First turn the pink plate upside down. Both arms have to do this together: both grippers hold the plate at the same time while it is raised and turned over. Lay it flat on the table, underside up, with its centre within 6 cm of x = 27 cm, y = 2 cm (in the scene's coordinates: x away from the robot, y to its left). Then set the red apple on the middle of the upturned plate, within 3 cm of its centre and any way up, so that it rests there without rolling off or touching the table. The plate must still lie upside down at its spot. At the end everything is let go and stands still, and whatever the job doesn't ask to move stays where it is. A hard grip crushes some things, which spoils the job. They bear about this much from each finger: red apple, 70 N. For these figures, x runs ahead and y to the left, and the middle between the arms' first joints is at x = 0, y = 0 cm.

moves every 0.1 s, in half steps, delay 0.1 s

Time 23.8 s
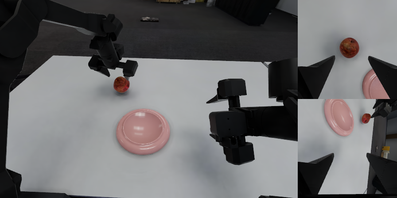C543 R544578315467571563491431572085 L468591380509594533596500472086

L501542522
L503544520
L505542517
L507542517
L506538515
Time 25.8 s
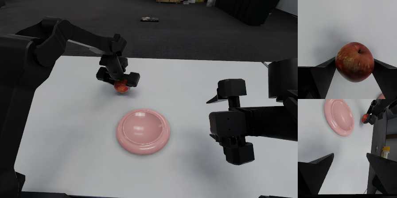C543 R544578315467571563491432572085 L469608387509594533596501472066

L500498500500500500495
L500500500500500500505
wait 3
L502486498500504500500
L503472493500506500500
L511458478500510500500
L521448464502514500500
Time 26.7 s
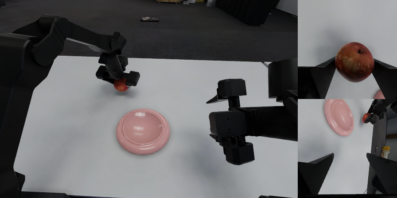C543 R544578315467571563491432572085 L470605386510594532595501469067

L533454438500518500500
L541460423500518500500
L543472412500516500500
L545478410500514500500
L545486410500514500500
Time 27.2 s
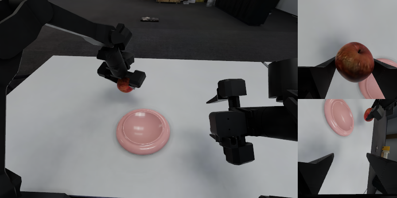C543 R544578315467571563491432572085 L478594369515594531590500456067

L544492408500514500500
L545498410500514500500
L545502410500514500500
L547512410500514500500
L545518410500516498500
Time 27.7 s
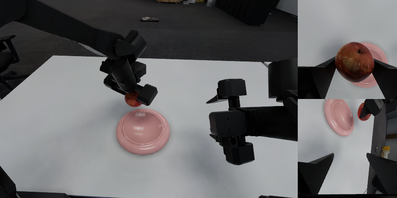C543 R544578315467571563491432572085 L490593346519594529583501444067

L537524423500516500500
L531530437500516500500
L518532461500512500500
L511532478500512500500
L503518493500506500500
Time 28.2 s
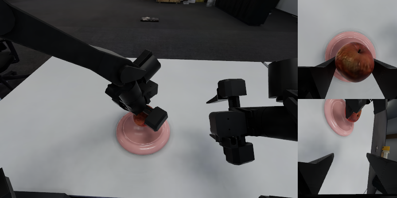C543 R544578315467571563491432572085 L497599331523594526575500434067

L501508496
hold
hold
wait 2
L500504500
L500506500
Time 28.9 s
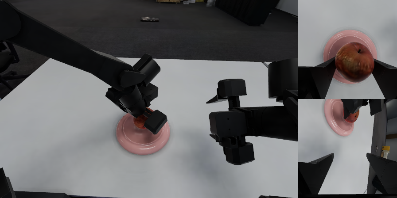C543 R544578315467571563491432572085 L497601330523594526574501433067

L498508500
L498508500
L500508500
L500508498
L500508498
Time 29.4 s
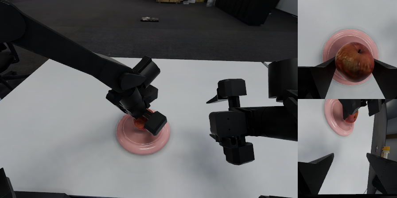C543 R544578315467571563491432572085 L497602330523594526574501433067

L502508500
L502506500
L500506498
L500508498
L500508498
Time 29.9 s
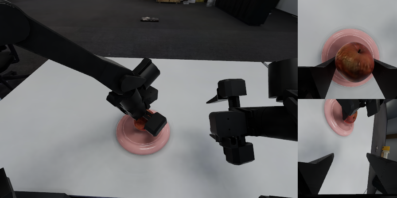C543 R544578315467571563491432572085 L497604330523594526574501433067

L500500500
L500500500
hold
hold
hold
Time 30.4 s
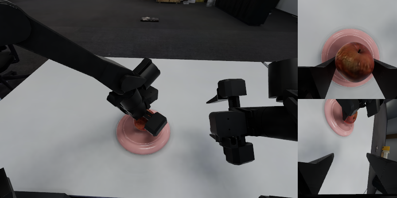C543 R544578315467571563491432572085 L497604331523594526574501433067

L500502500500500500519
L500502498500500500519
L498502498500500500510
hold
hold
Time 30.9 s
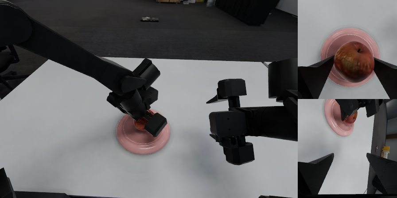C543 R544578315467571563491432572085 L497604330523594526574500433085

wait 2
L495482495
L490462489
L485438482
L481422479
L479412479
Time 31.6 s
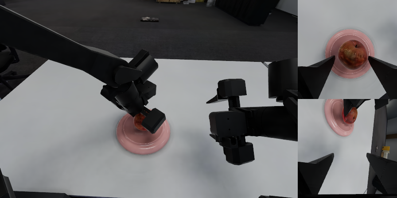C543 R544578315467571563491432572085 L495595328524594526574500433085

L481412479
L485428482
L488444486
L495472493
L500490498
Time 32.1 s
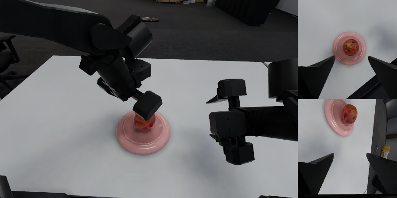C543 R544578315467571563491432572085 L491577324524594526574500433085

hold
hold
hold
hold
hold
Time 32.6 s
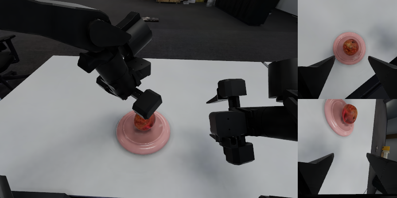C543 R544578315467571563491432572085 L491577324524593526574500433085

hold
hold
hold
hold
hold
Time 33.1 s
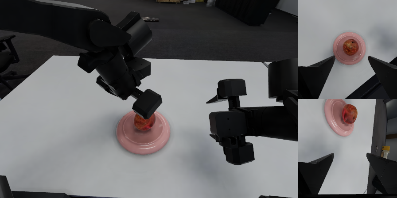C543 R544578315467571563491432572085 L491577324524593526574500433085

hold
hold
hold
hold
hold
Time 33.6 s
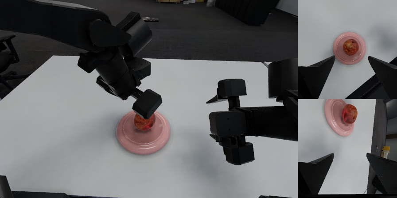C543 R544578315467571563491432572085 L491577324524593526574500433085

done
